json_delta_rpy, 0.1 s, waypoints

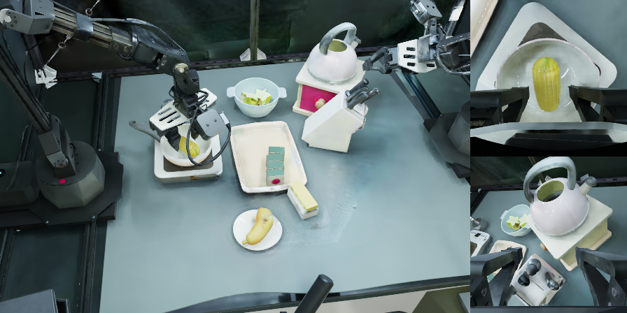R 104 -218 197, 65 50 -57, 34 -86 -37, 62. L 57 219 71, 0 2 -100, -57 82 2, 46. Camera -663 212 786, 67 -10 -73, -14 -99 0

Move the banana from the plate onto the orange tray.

{"right": {"position": {"x": -0.1, "y": 0.5, "z": 0.6}, "rotation": {"roll": 0.0, "pitch": -0.1, "yaw": 0.1}}, "left": {"position": {"x": -56.1, "y": -37.8, "z": 41.3}, "rotation": {"roll": -1.3, "pitch": -0.2, "yaw": -23.8}, "grip": 0.83}}
